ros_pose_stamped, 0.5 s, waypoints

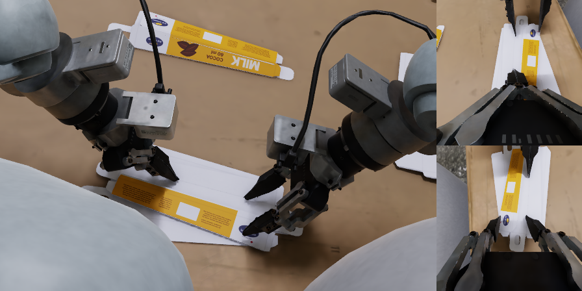R 357 25 22, -16 50 -85, 98 -6 -21, 52. L 395 121 12, -4 -65 -76, -100 7 -1, 0. Camera -50 191 844, 51 -12 -85, 7 -98 18
right_pose: {position: {x: 0.3575, y: 0.0246, z: 0.0218}, orientation: {x: -0.718, y: -0.641, z: -0.111, w: 0.247}}
right_gripper: {position: 0.0516}
left_pose: {position: {x: 0.3949, y: 0.1214, z: 0.0124}, orientation: {x: 0.638, y: -0.688, z: 0.239, w: 0.248}}
left_gripper: {position: 0.0000}

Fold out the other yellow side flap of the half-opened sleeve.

right_pose: {position: {x: 0.3448, y: 0.0270, z: 0.0238}, orientation: {x: -0.761, y: -0.590, z: -0.129, w: 0.236}}
right_gripper: {position: 0.0523}
left_pose: {position: {x: 0.3924, y: 0.1247, z: 0.0063}, orientation: {x: 0.640, y: -0.688, z: 0.235, w: 0.248}}
